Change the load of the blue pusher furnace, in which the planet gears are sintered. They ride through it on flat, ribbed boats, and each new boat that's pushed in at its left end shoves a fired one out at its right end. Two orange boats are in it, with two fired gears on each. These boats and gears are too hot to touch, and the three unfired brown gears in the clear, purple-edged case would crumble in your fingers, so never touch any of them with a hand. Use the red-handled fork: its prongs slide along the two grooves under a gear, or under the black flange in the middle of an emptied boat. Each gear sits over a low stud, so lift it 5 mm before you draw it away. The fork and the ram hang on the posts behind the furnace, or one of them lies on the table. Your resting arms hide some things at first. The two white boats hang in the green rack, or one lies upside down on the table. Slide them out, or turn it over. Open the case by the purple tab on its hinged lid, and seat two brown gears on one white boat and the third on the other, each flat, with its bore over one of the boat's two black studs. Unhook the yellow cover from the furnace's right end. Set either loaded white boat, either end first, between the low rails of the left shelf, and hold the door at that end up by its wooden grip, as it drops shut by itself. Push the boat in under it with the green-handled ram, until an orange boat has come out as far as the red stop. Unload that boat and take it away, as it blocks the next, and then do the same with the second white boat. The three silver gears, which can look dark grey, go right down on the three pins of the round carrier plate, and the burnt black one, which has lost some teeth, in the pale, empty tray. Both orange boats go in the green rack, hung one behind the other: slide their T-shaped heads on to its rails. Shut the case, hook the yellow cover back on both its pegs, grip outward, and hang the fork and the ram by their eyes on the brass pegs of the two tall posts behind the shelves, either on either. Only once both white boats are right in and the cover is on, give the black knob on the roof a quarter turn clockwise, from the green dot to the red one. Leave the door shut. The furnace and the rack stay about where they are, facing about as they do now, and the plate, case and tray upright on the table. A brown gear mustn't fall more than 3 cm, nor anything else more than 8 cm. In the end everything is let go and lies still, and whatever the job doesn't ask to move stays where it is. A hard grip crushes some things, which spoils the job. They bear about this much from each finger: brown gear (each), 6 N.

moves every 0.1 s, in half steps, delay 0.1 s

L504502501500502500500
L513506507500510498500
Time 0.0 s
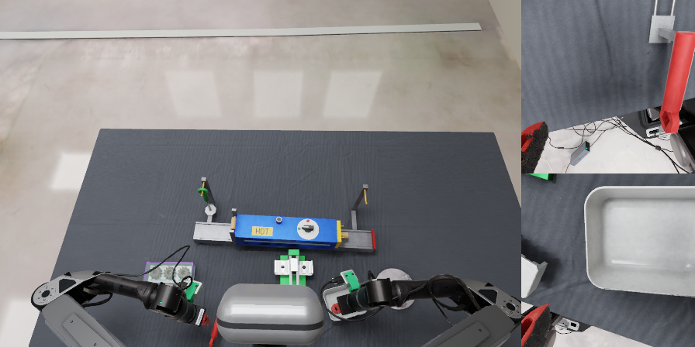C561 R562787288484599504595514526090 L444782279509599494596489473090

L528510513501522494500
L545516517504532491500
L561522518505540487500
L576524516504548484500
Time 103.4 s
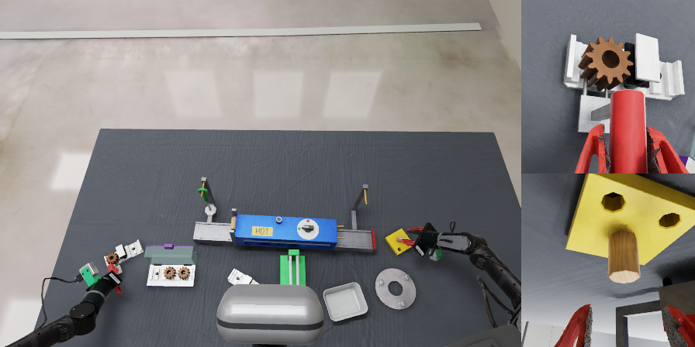C561 R622799349455582536437500422042 L369798319494570571581463544019

L499496506
L499496506
L501496506
L501496506
L499498504
hold
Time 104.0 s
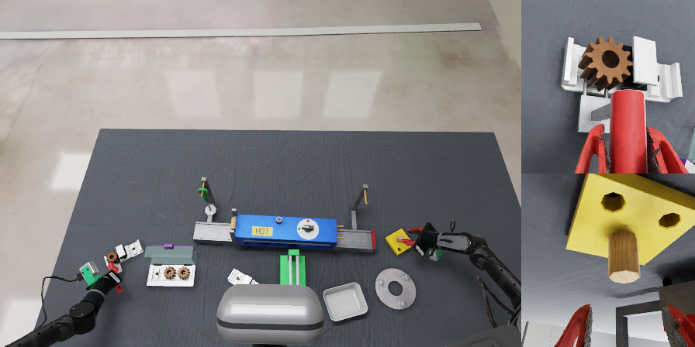C561 R622799349455582536437500422042 L369798320494570571582463544019

hold
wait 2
L498502501
L498504501
L495506503
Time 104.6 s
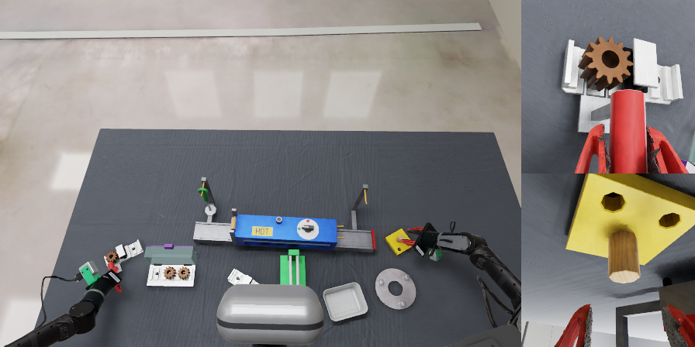C561 R622799349455582536437500422042 L368798321494570571582463544019

L495508503
L496512501
L499514498
L501520494
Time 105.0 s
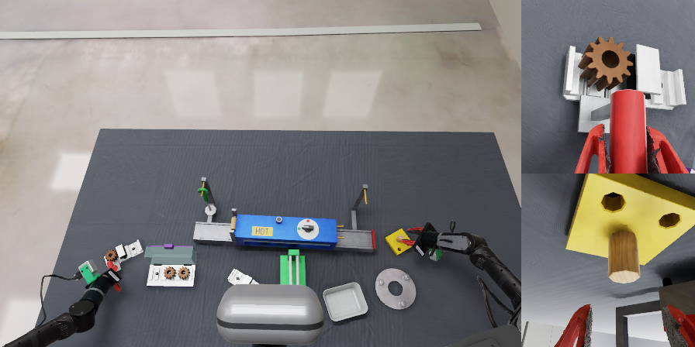C561 R622799349455582536437500422042 L367799322493569572582463543019

L502522492
L502518492
L502512492
L499508494
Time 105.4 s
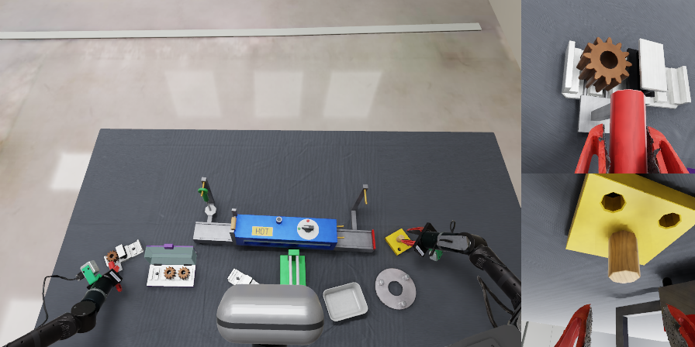C561 R622799349455582536437500422042 L368801322494569572582462543019

L499506494
L503506488
L506504483
L507504477
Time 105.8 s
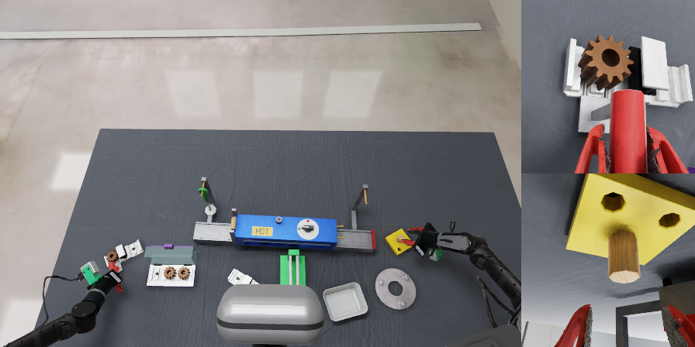C561 R622799349455582536437500422042 L368802321494569572582463543019

L511502472
L509502469
L510502467
L509504469
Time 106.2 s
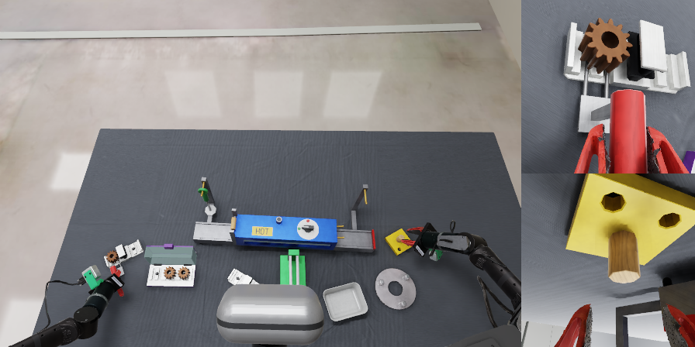C561 R622799349455582536437500422042 L370801318494569572582462543019

L509504469
L511504470
L512502468
L508492473
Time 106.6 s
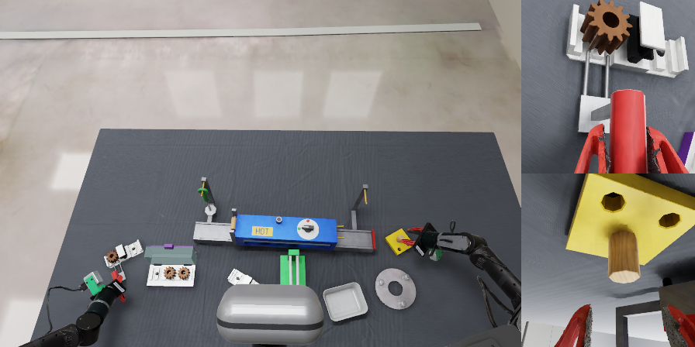C561 R622799349455582536437500422042 L373801313494569572582462543019

L505482479500500502490
L499484485
L498482489
L499478494
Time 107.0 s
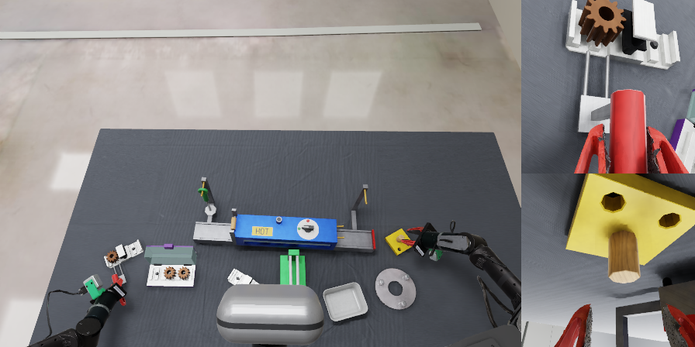C561 R622799349455582536437500422042 L374799310494569572582463543019

L499472496
L498466500
L498466500
L498466501
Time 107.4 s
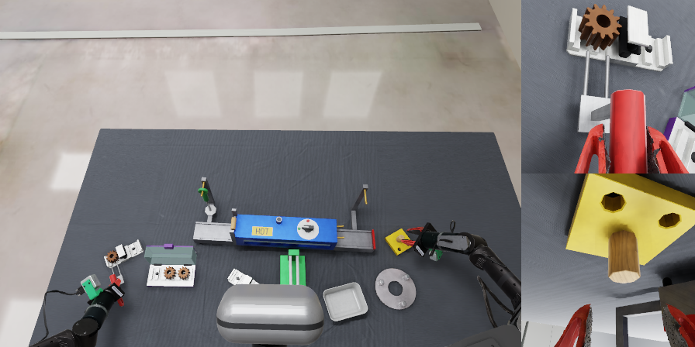C561 R622799349455582536437500422042 L374794309493569572582463543019

L498478501
L498488501
L502496499
hold
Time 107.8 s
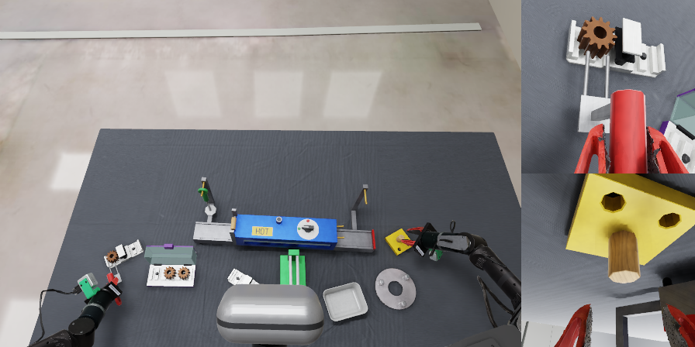C561 R622799349455582536437500422042 L373791310493569572582463543019

hold
hold
hold
L551502483498520500490
L661498441496560499490
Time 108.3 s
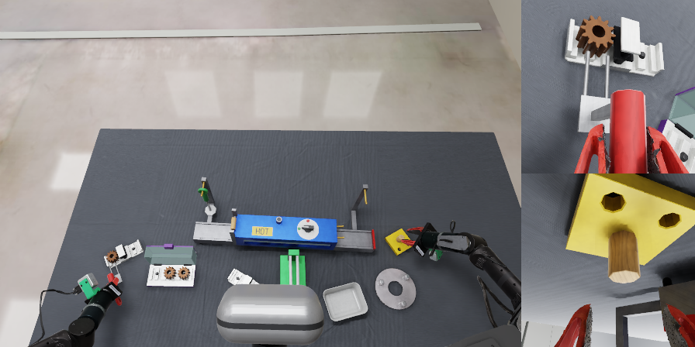C561 R622799349455582536437500422042 L375790309494569572583463541019

L746484395495588495490
L713478395496572491490
L596490440496532493490
L517504479496506499490
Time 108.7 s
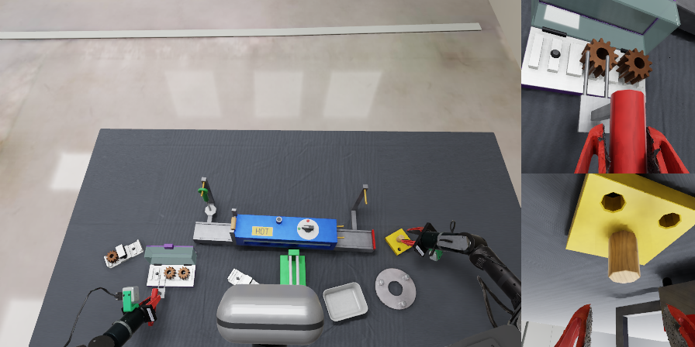C561 R622799349455582536437500422042 L415786294532568566592460497019

L495504495
L497504495
L499504498
L499504498
hold
L502512499
L511528496
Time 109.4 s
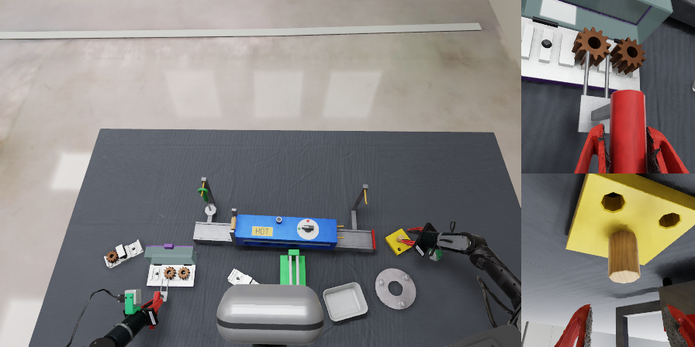C561 R622799349455582536437500422042 L414786293531569565592461497019

L515532495
L515522495
L507508497
hold
